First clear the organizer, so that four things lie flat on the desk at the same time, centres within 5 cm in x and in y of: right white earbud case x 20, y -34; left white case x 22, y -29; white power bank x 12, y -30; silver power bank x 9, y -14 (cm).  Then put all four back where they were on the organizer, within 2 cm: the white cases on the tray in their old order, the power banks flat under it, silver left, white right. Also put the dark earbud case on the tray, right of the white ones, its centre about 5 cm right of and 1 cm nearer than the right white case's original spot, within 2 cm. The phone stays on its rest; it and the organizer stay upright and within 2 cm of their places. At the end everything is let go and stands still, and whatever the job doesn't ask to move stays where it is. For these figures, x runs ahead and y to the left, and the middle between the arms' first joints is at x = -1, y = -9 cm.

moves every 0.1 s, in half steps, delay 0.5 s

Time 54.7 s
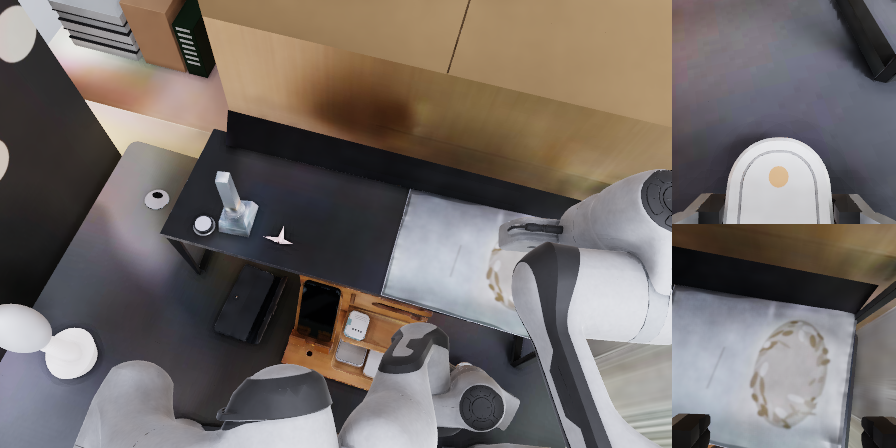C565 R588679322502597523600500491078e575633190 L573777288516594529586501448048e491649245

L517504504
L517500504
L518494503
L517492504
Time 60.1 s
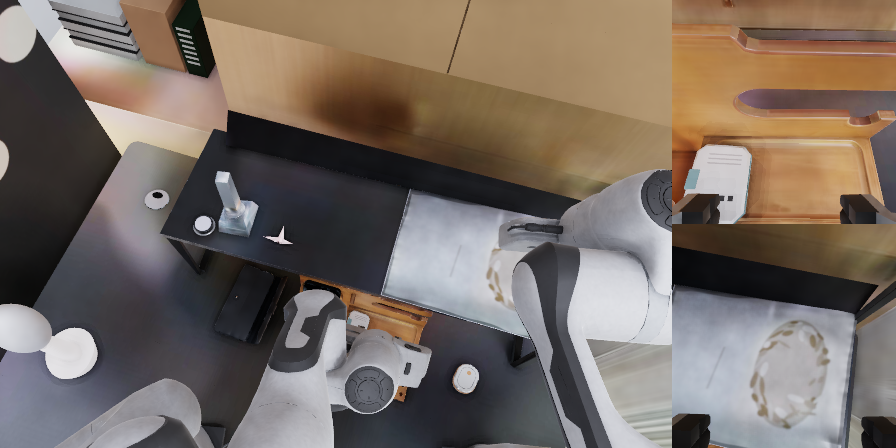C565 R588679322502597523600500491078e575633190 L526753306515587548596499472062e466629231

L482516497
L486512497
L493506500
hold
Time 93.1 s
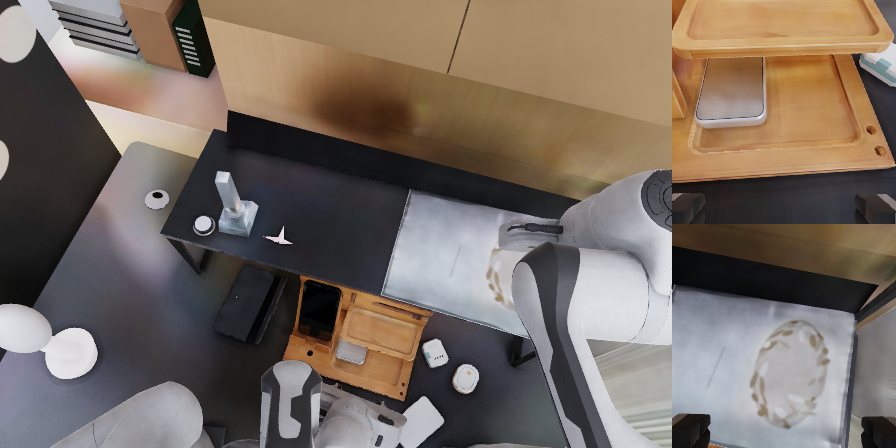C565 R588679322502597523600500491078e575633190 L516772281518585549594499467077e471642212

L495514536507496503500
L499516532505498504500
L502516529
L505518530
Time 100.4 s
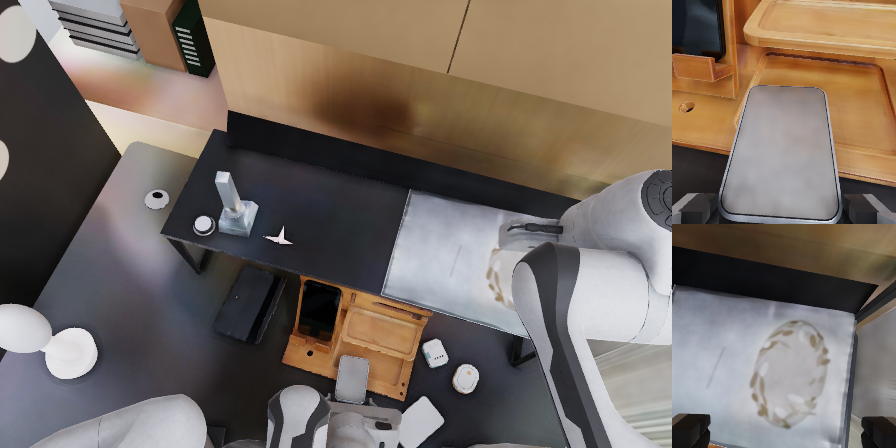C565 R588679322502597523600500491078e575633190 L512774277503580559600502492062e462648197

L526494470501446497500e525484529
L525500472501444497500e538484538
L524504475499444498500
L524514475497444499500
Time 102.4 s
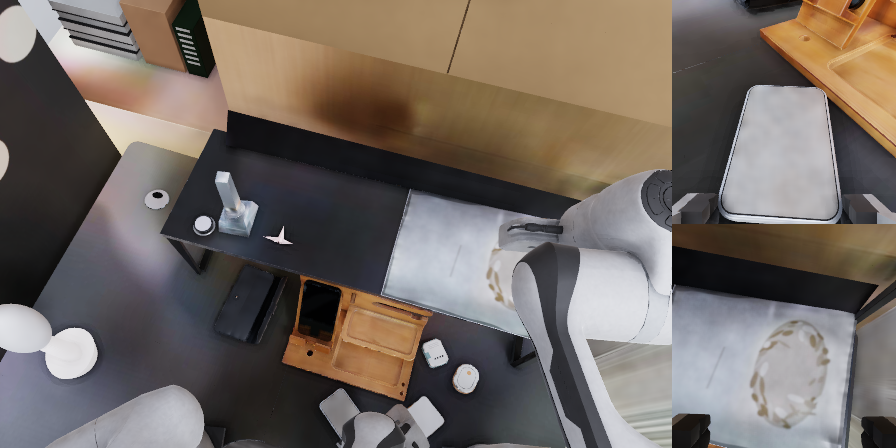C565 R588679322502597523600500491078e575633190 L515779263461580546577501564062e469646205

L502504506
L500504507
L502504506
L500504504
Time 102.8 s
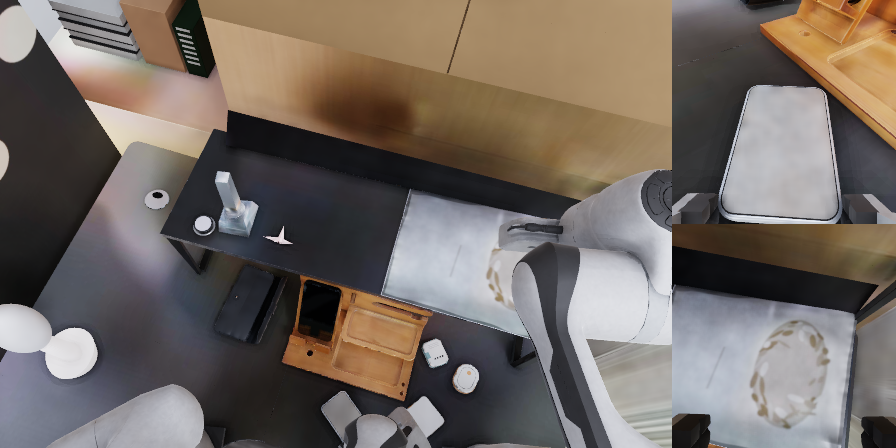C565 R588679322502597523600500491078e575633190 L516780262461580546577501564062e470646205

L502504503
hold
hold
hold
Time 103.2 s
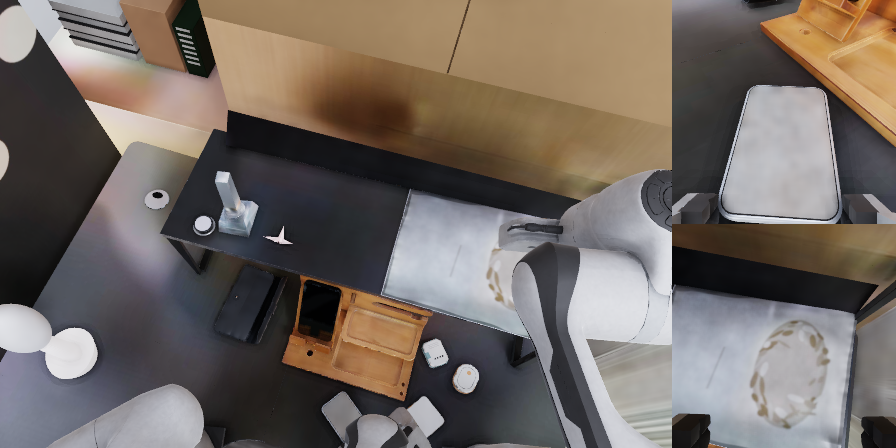C565 R588679322502597523600500491078e575633190 L516780262461580546576501565062e470646205

hold
hold
hold
hold
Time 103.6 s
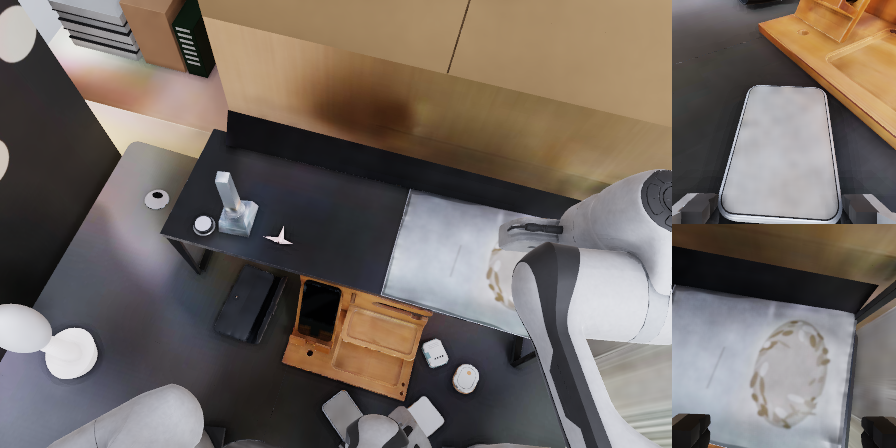C565 R588679322502597523600500491078e575633190 L516781262461579547577500564062e470647205

hold
hold
L499498498497498499514
L499498498497498499514
L499498498497498499512
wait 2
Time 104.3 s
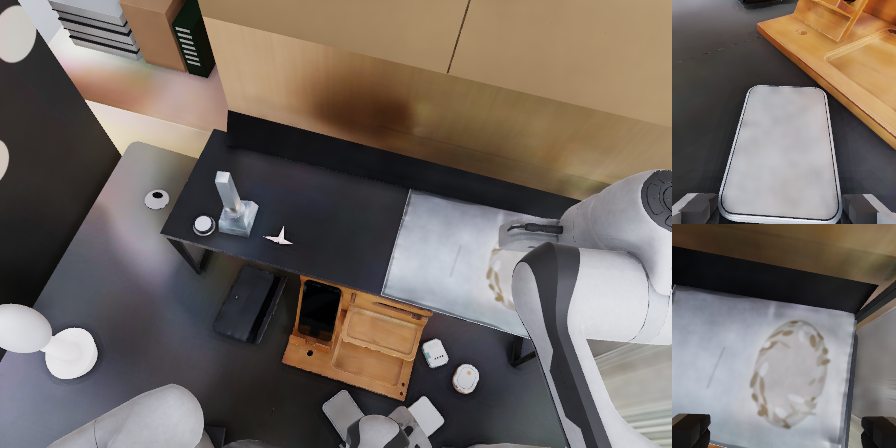C565 R588679322502597523600500491078e575633190 L517781262461579547577500564062e471647204

hold
L501486494487498491500
L505474490478498483500
L506464487469500477500
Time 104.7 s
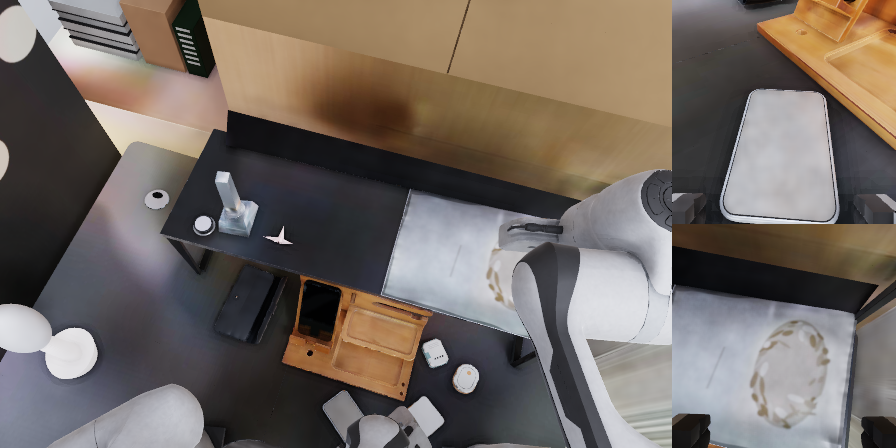C565 R588679322502597523600500491078e575633190 L517781262461579547577500564076e470647205

L499454484461500472500
L488462484468500480500
L481472486475500487500
L478484488482500495500
L483494492489500498500
L485498495493502500500
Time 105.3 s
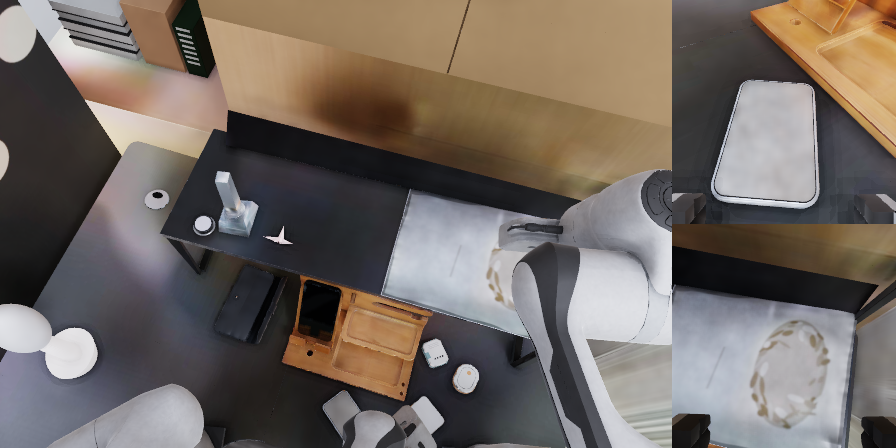C565 R588679322502597523600500491078e575633190 L520779262467584542577498564076e469645207

L487500499
L489500498
L492498495
L495498496
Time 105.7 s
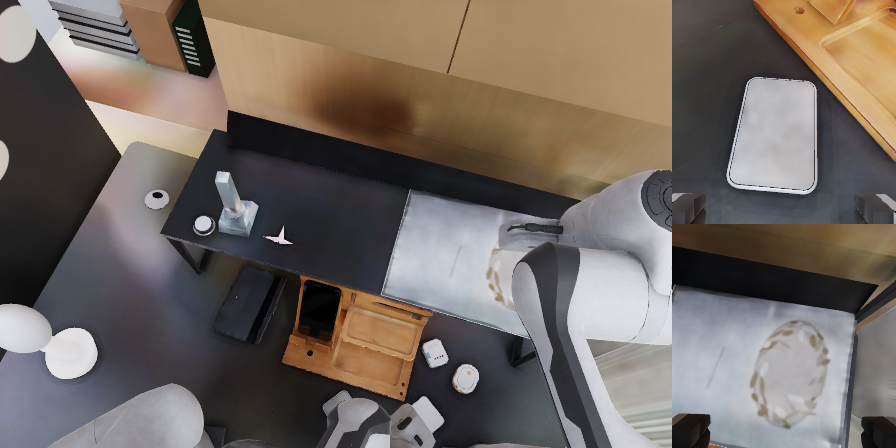C565 R588679322502597523600500491078e575633190 L520775260473590534576499565076e466637214

L500498496
hold
hold
hold
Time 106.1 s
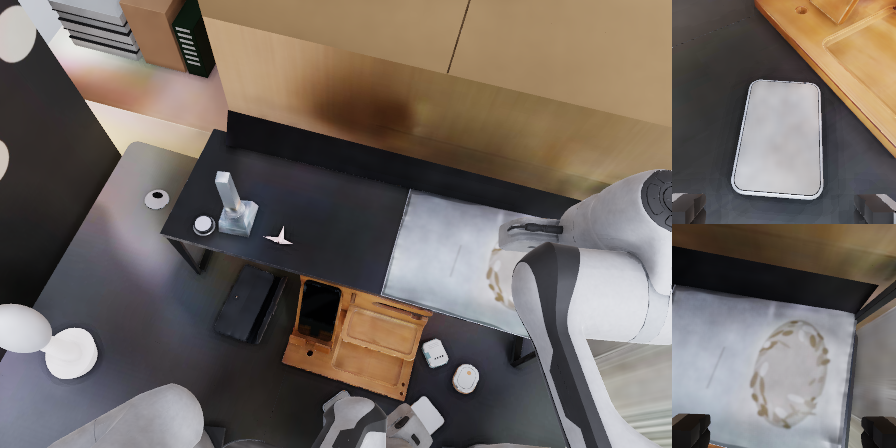C565 R588679322502597523600500491078e575633190 L518775260473590533577500564076e466637214

hold
hold
hold
hold
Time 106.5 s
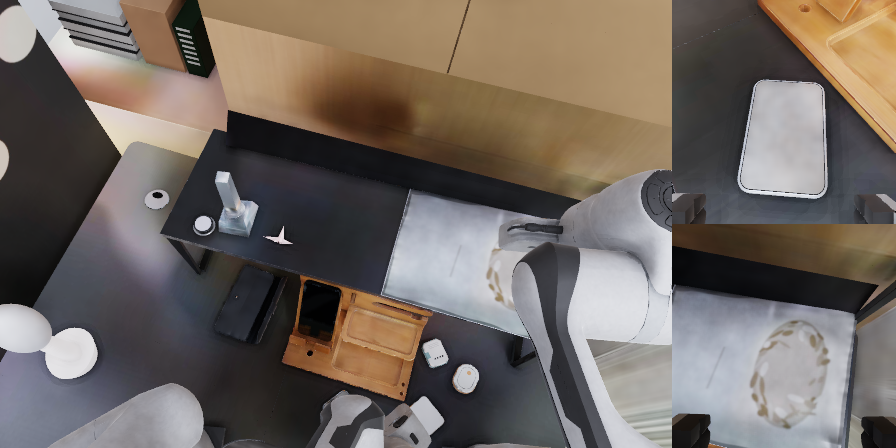C565 R588679322502597523600500491078e575633190 L518774260473591531577501564076e465635216

hold
L499508503502504499500
L498516504502508499500
L496522505503512501500
L494526509503514501500
L494526513503510501500
L494526516506506501500
L496528519506504501500
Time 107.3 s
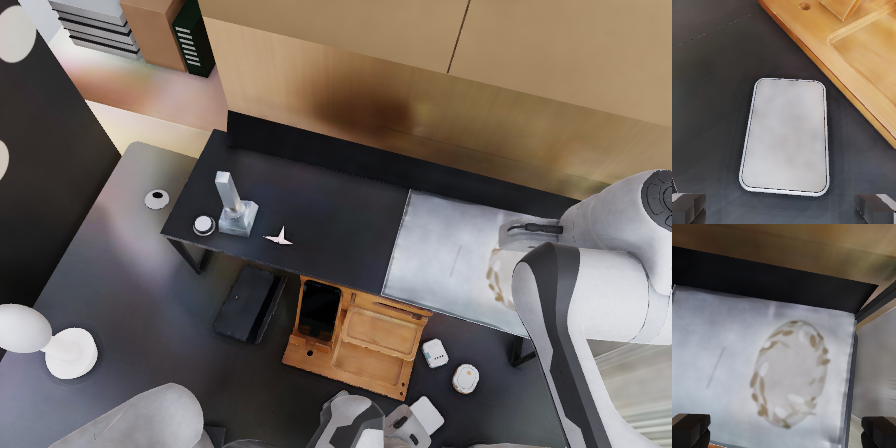C565 R588679322502597523600500491078e575633190 L518775259474591531577501564076e466635216

L497526518506504501500
L497526518507504500500
L497526518507502500500
L498520515507502500500
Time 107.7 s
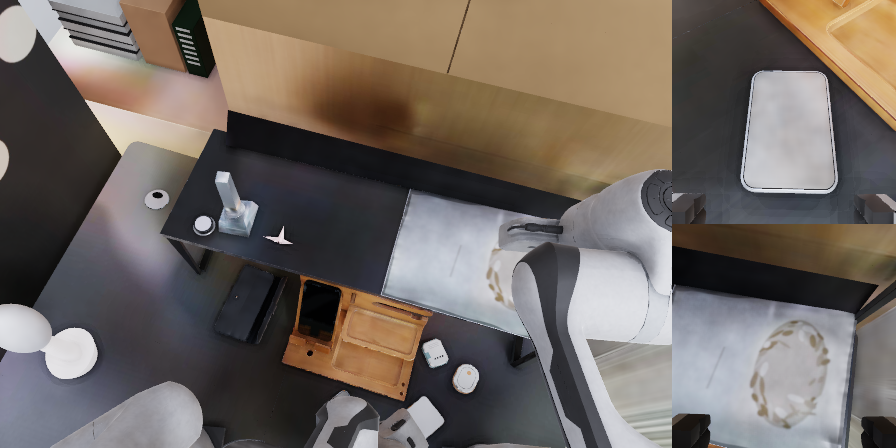C565 R588679322502597523600500491078e575633190 L517777259476592530580502560076e467636217

L499516513506502501500
L500514512506502501500
L502512511506502501500
L502510511506502501500
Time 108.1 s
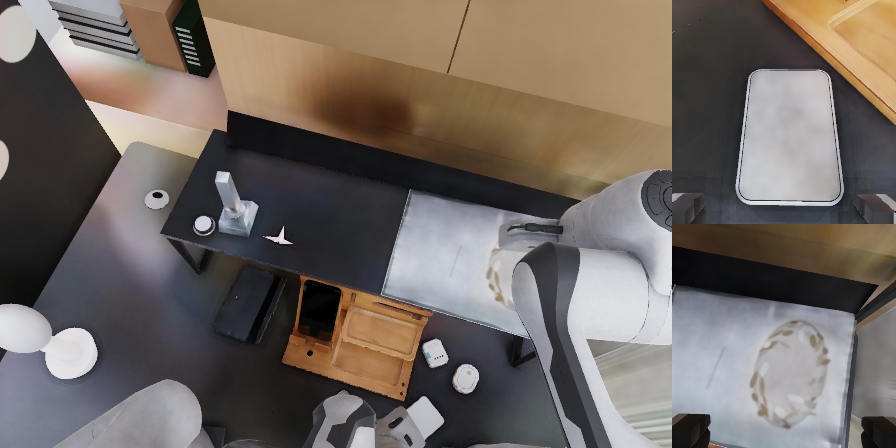C565 R588679322502597523600500491078e575633190 L516779260476592530580502560076e468637217

L502510511506502501500
L503510508506502501500
L504508507
L506506501
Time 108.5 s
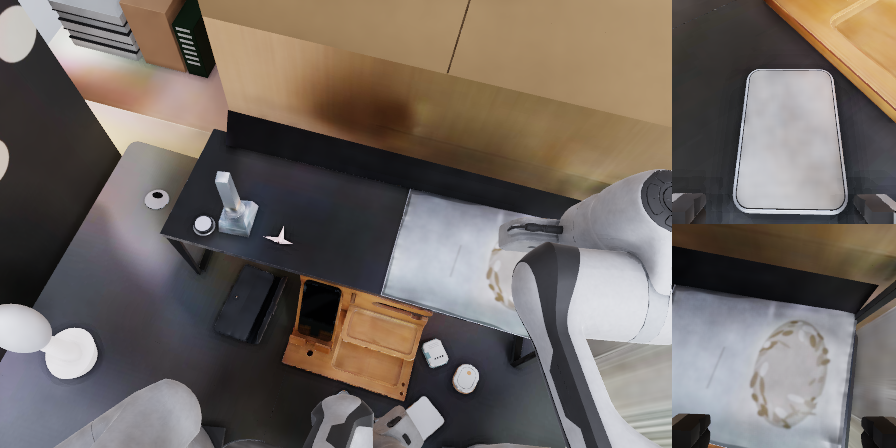C565 R588679322502597523600500491078e575633190 L516780261476592531580501560076e469638216

L506502498
L508498497
L505496497
L502496496
L499498498
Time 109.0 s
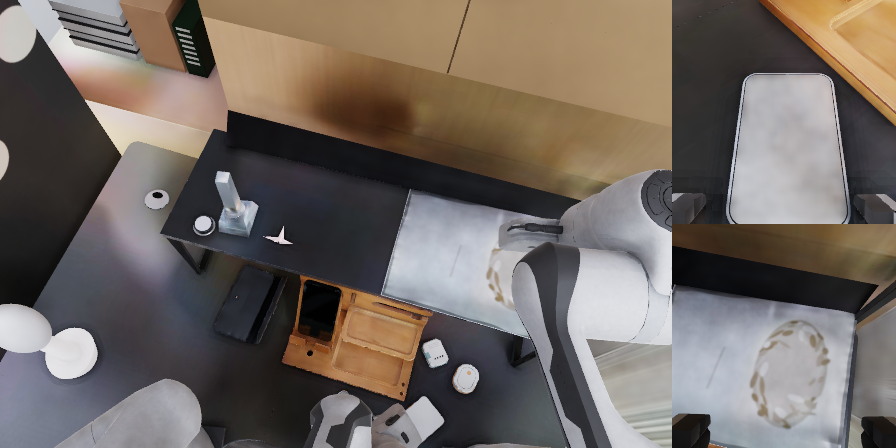C565 R588679322502597523600500491078e575633190 L515782262475591532581501559076e470639215

L497498499
hold
hold
hold
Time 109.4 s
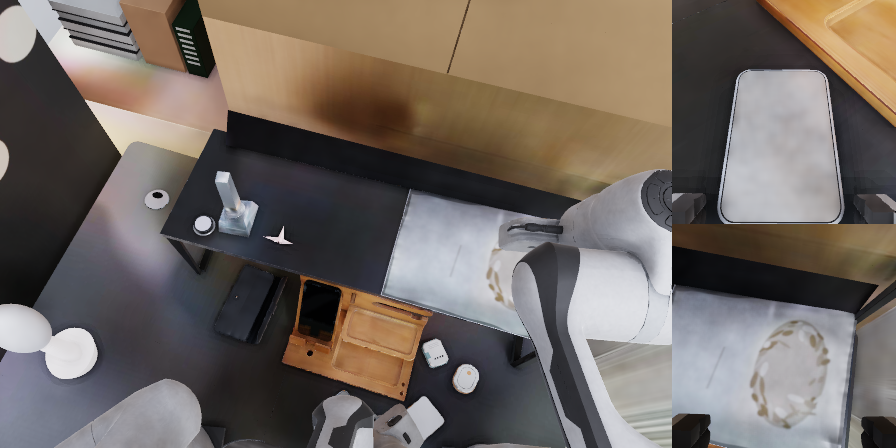C565 R588679322502597523600500491078e575633190 L516782262476591533581500559076e471640214

hold
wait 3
L500498500500500500494
L499498498500500500494
L499498498500500500487
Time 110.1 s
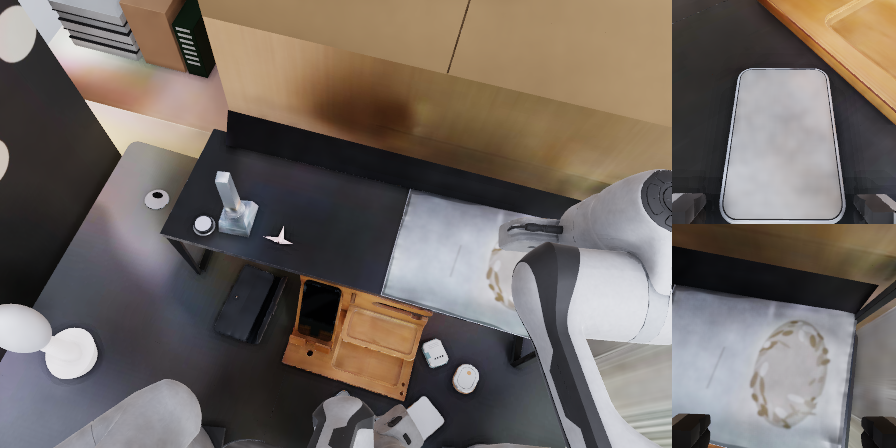C565 R588679322502597523600500491078e575633190 L516782262476591533581500559076e471640214

L499498498500500500487
L500500500500500500494
L500500500500500500487
L500500500500500500494
L500500500500500500494
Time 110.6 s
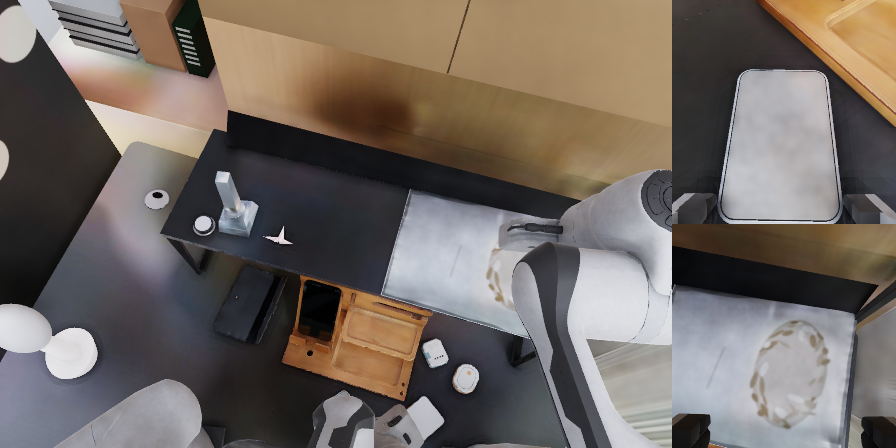C565 R588679322502597523600500491078e575633190 L516782262475591533581500559065e470640214

L500488500500500500494
L500476500500500500504
L500462500500502500500
L499450498497506499500
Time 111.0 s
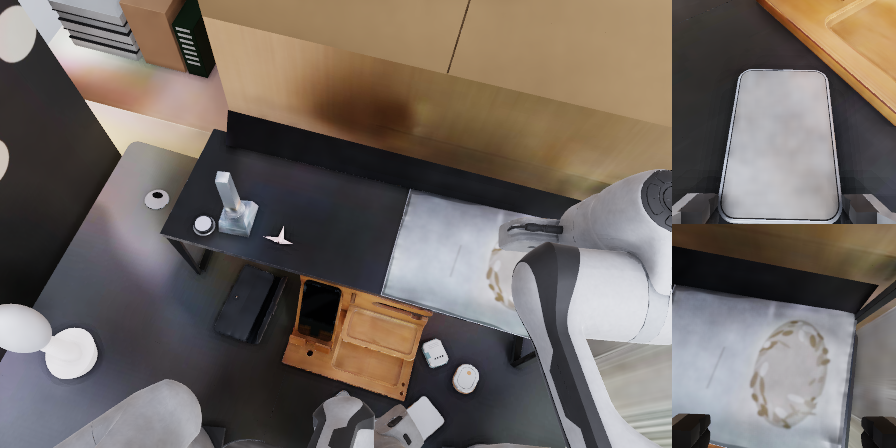C565 R588679322502597523600500491078e575633190 L516782262475591533581500559062e470640214

L494450502497522499500
L487454506496534500500
L478466509491544501500
L475478513491550501500e471454551
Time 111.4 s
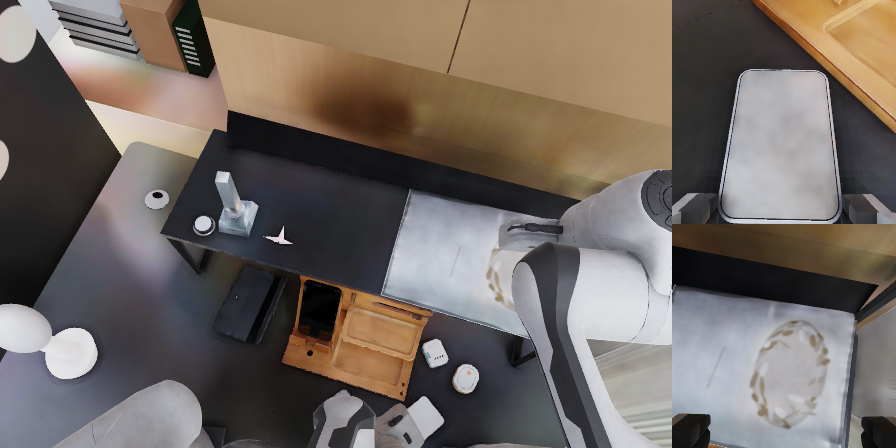C565 R588679322502597523600500491078e575633190 L516780263475591534581500559062e469640213

L474486514490552499500
L475492513490554499500
L476494515488554500500
L479496516488554500500
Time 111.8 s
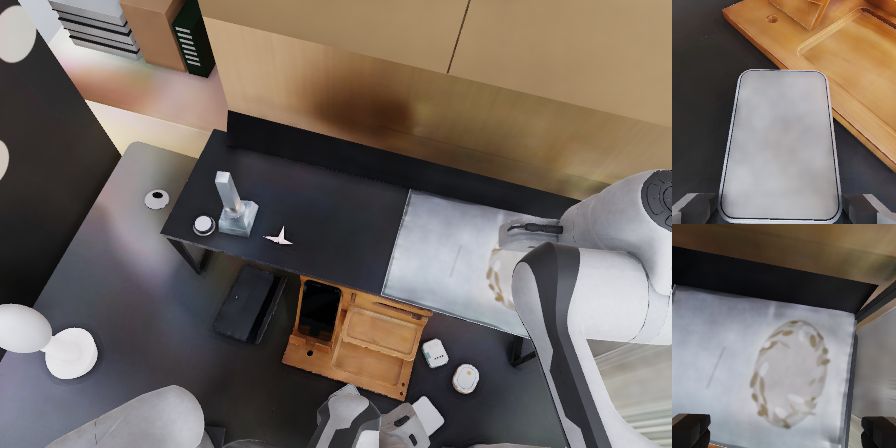C565 R588679322502597523600500491078e575633190 L518775264478590539586499551062e465637213

L478498518490554499500
L481498522490554499500
L479504534491554501500
L479512549491554501500
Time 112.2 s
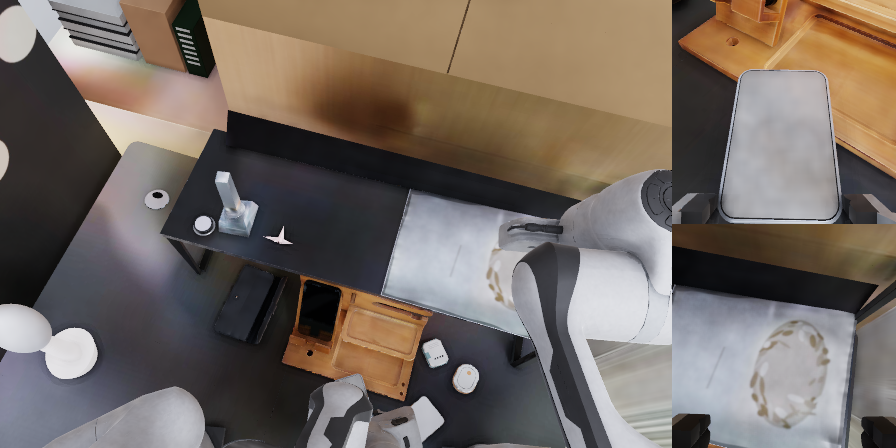C565 R588679322502597523600500491078e575633190 L517773269488589544596500527062e464635215

L477518569493546500500
L477522579496536500500
L480522562496526500500
L483524551498518501500
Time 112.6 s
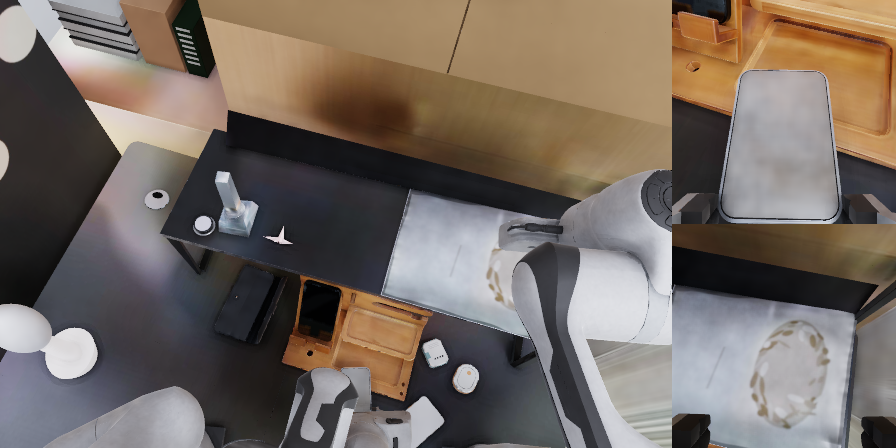C565 R588679322502597523600500491078e575633190 L516772272498590544600500503062e464634216

L489524538498514501500
L493522526497510499500
L501524523497508499500
L508526521497508499500
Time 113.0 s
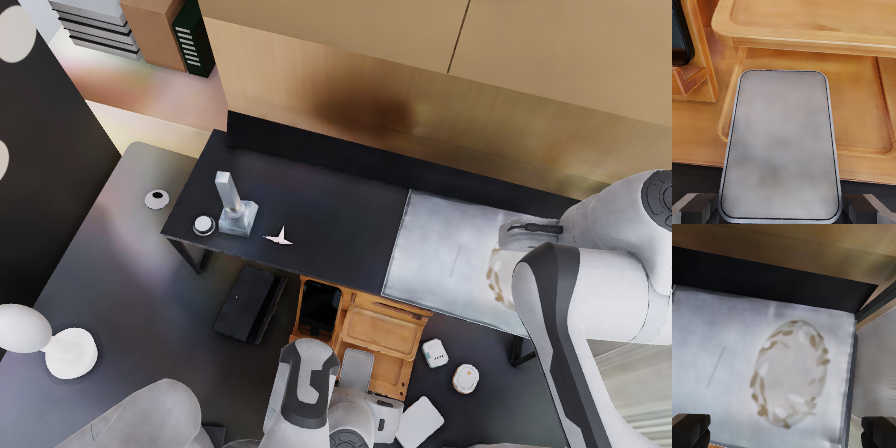C565 R588679322502597523600500491078e575633190 L513773283509591541598500479062e470635223

L512524519497508499500
L511524517497506499500
L509524514497506499500
L506522510496506498500
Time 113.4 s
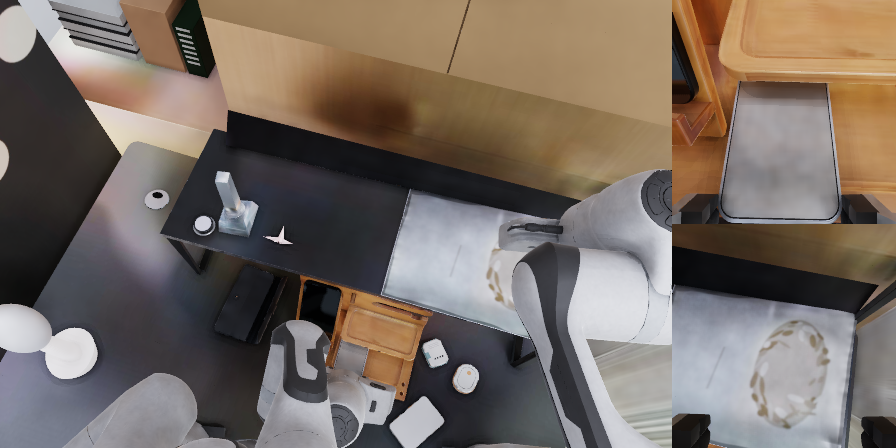C565 R588679322502597523600500491078e575633190 L511774290510591541597501475062e476638227

L505520508496506498500
L504520510496506498500
L505520508496506498500
L505518504496506498500
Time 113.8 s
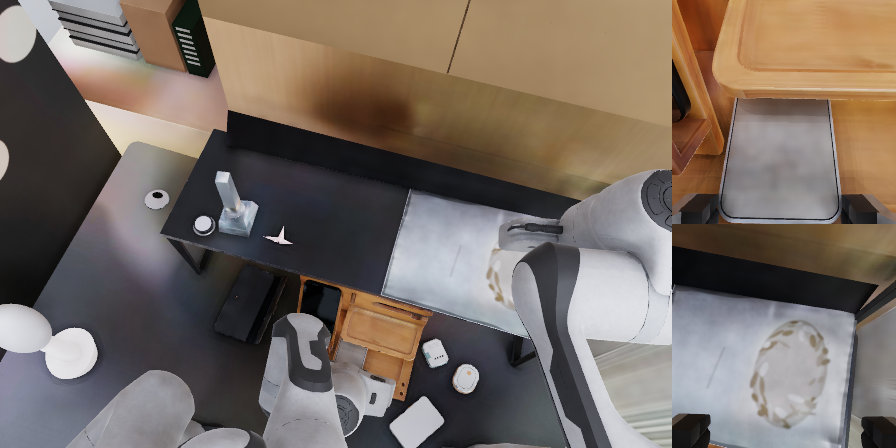C565 R588679322502597523600500491078e575633190 L512776294509591541597501474062e479640229

L506516498496506498500
L507514496496506498500
L506512494496506498500
L506512494496506498500
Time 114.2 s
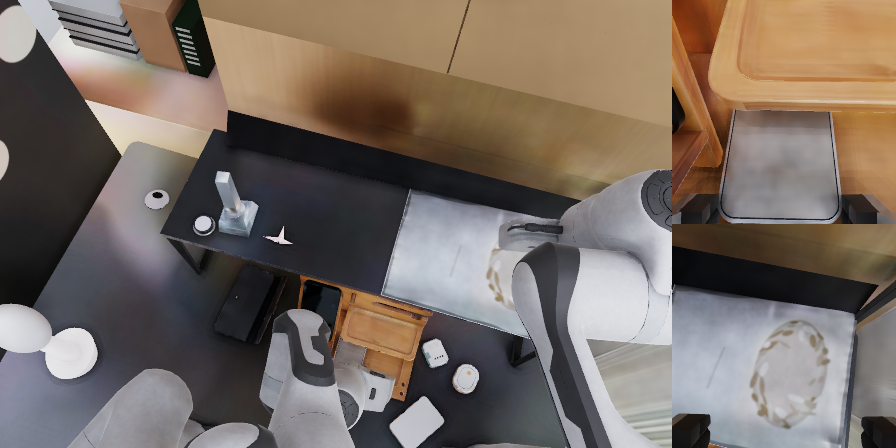C565 R588679322502597523600500491078e575633190 L511777296510591541597501474062e481641230

L505510497
L502508499
L502504499
hold
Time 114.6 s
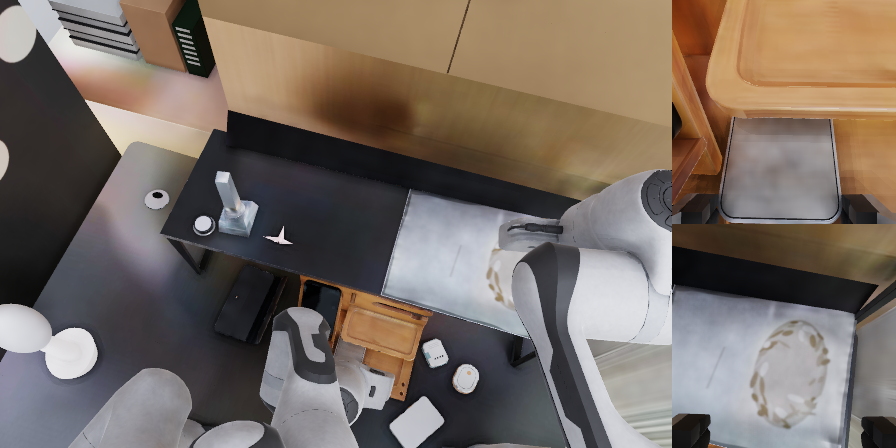C565 R588679322502597523600500491078e575633190 L512778297510591541596501474062e483642231

hold
hold
hold
hold
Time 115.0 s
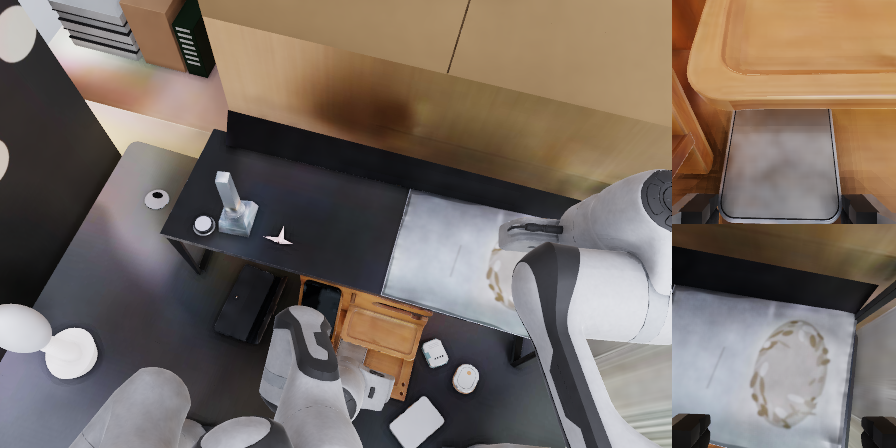C565 R588679322502597523600500491078e575633190 L512779296511591539596501471062e484643232

L501498497500498500514
L501498497500500500510
L499498498500500500507
L499500498
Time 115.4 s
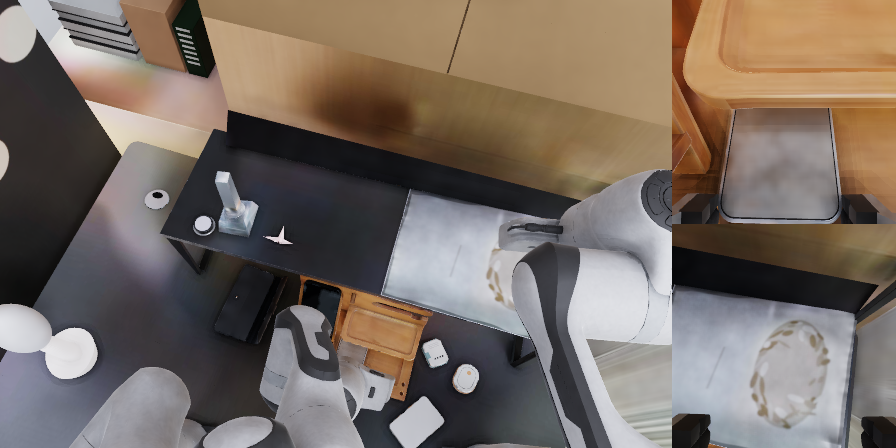C565 R588679322502597523600500491078e575633190 L512779296512591539596500471062e484644232

hold
hold
hold
hold
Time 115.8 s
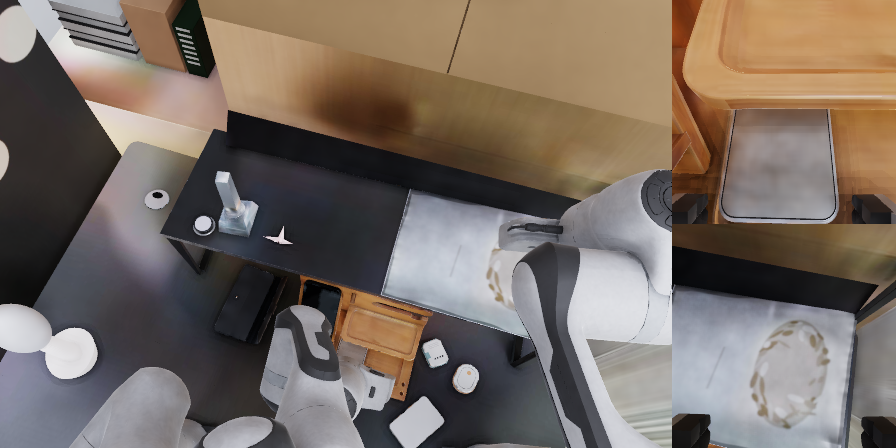C565 R588679322502597523600500491078e575633190 L512779296512591539596500472073e484644232

L496486486
L491474475
L490460459499502503500
L486450445498504504500
L500454425492514503507
L514460410488524503507
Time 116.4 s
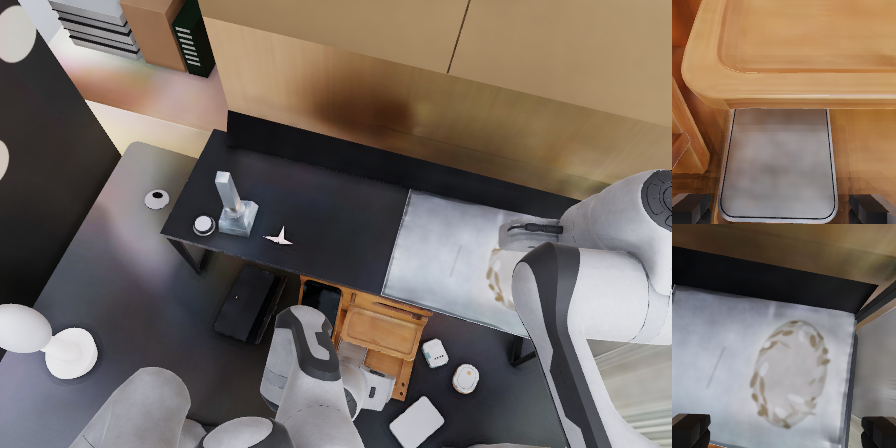C565 R588679322502597523600500491078e575633190 L512779296512591539596500472070e484644231

L511474427486522504506
L518480432485530507500
L528484435486536509500
L525488446488532507500
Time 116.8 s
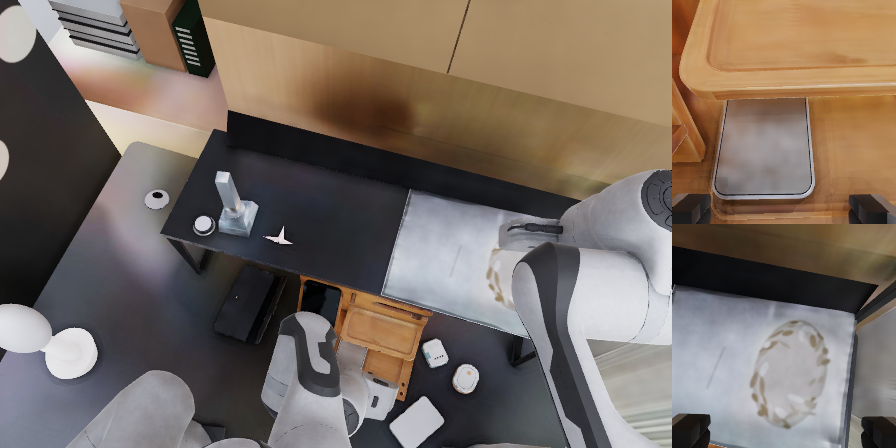C565 R588679322502597523600500491078e575633190 L514776292513590541595501468071e480642227

L541490441488536507500
L550492437488540507500
L546492452490534506500
L551490453490534506500
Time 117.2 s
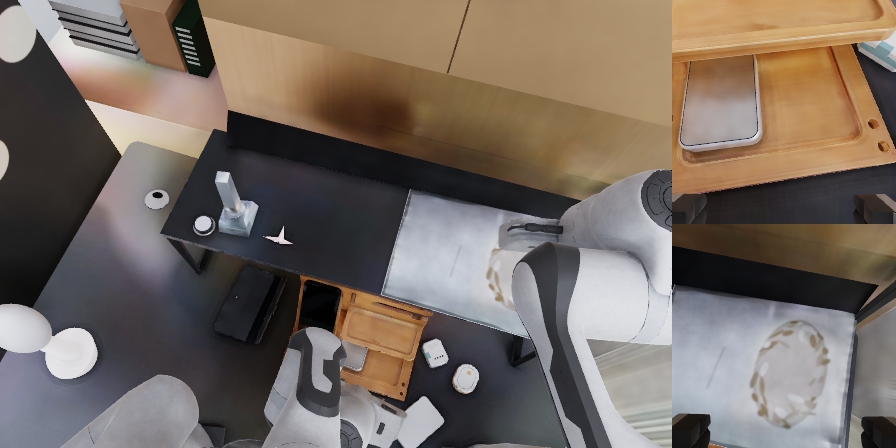C565 R588679322502597523600500491078e575633190 L518773280518592536590500456075e474637225

L549488457491534508500
L548488460493532507500
L548488467493528504500
L543486478495524503500
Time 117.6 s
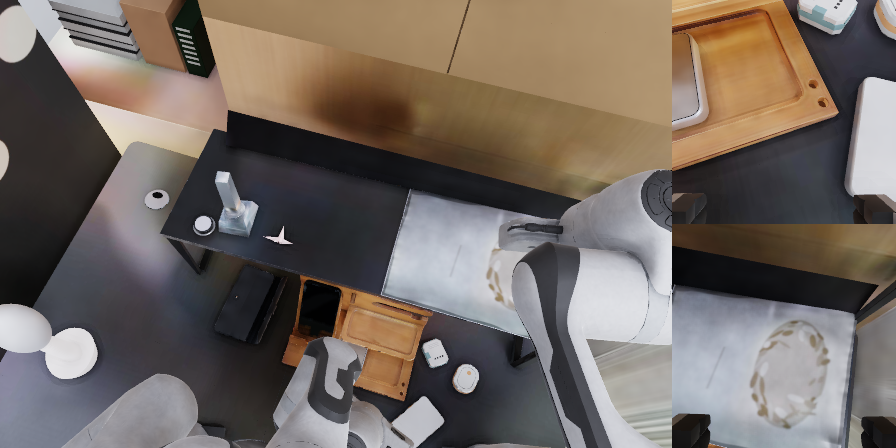C565 R588679322502597523600500491078e575633190 L524774270521593529580501440075e473635227

L535488485497520502500
L530488491497518502500
L524486497498514501500
L521488503499510503500
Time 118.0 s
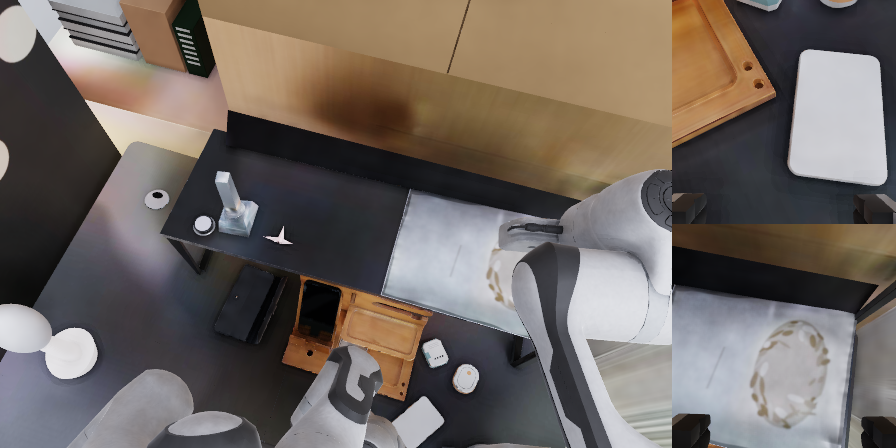C565 R588679322502597523600500491078e575633190 L530776263522595522569501428075e474635232

L520492509501508502500
L519496512501506502500
L520498513500506500500
L519500512500506500500
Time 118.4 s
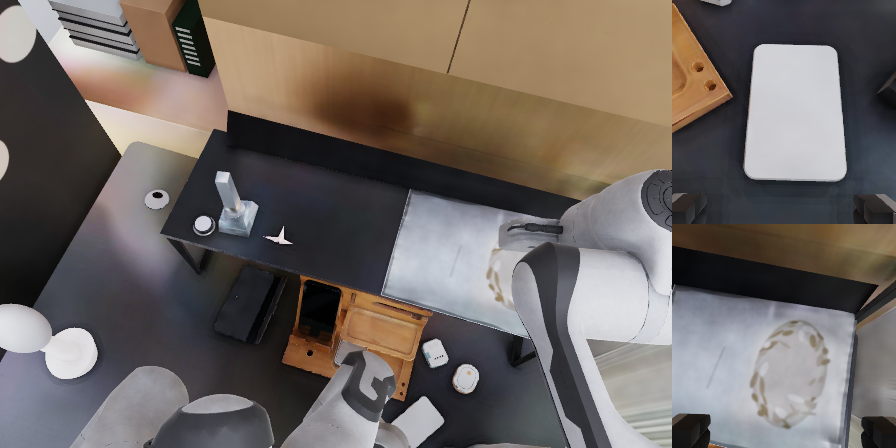C565 R588679322502597523600500491078e575633190 L534777259522596518563500422075e476635235

L516498514503506501500
L516498514
L513498513
L513498513
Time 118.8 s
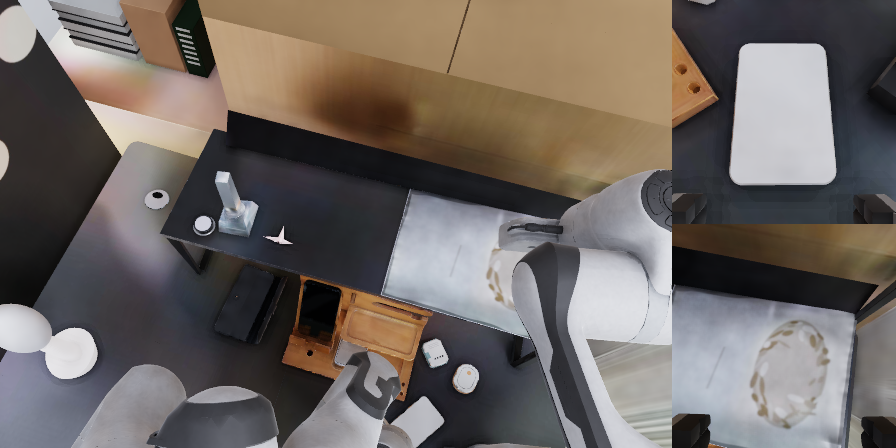C565 R588679322502597523600500491078e575633190 L536778258522596516560500420075e477636237

L513498513
L510498512
L508498509
L503500505
